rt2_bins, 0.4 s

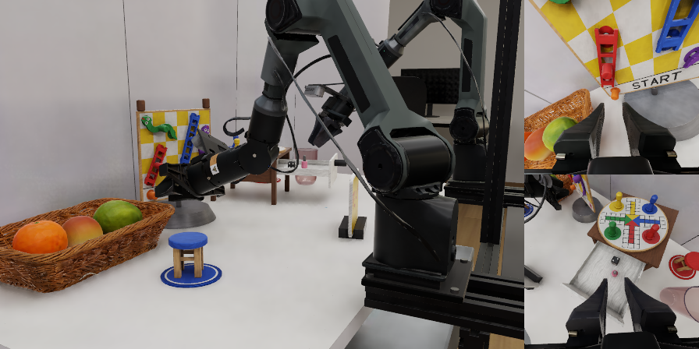R 355 -256 147, 45 46 -77, 72 -70 0, 27. L 492 160 78, 91 5 -41, -14 -90 -41, 29. Camera -123 877 282, 48 -86 -18, -87 -49 0

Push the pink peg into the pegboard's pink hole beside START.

0 135 135 117 128 128 128 188 128 128 128 128 128 128 178
